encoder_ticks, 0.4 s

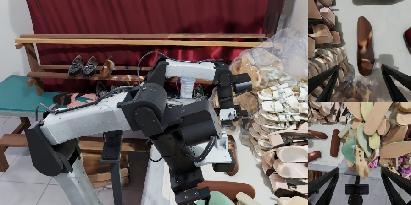R joints -12 76 97 -85 -7 -10, 269 -268 305, 45 2 -89, 0 -100 -3, 98. L joints -2 130 124 -71 16 98, 493 164 132, 22 -29 -93, -94 18 -28, 97. Camera 159 -651 763, 2 85 -52, 100 -3 0
1908,2914,3153,1084,1970,1930,98,2025,3522,3462,1243,2233,3167,97

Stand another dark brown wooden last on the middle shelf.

1908,2914,3153,1084,1970,1930,98,2016,3508,3349,1336,2232,3156,98
